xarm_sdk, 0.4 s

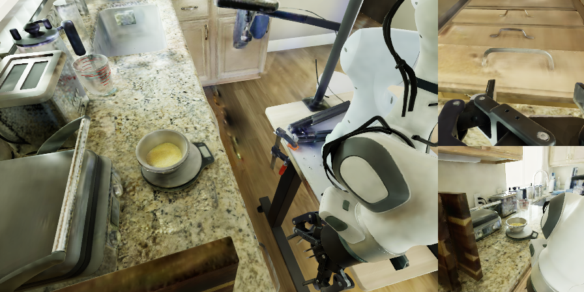R 301 251 -5, 37 -14 -92, 5 99 -13, 86. Camera 509 365 556, -17 -64 -75, -97 25 0
arm.set_servo_cartesian([301.3, 251.1, -4.8, -172.1, 21.8, -180.0])
arm.set_gripper_position(845)

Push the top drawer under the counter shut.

finish()
